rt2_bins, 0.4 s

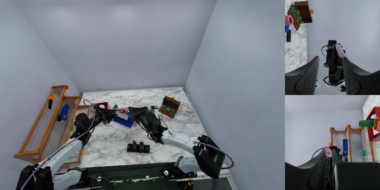R 325 -10 281, 89 46 0, 0 1 -100, 11. L 316 93 263, 67 -74 -3, 4 -1 100, 43. Camera -111 -68 879, 67 -4 -74, -8 -100 -2

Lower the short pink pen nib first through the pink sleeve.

0 128 128 128 128 128 128 255 128 127 128 127 127 129 122
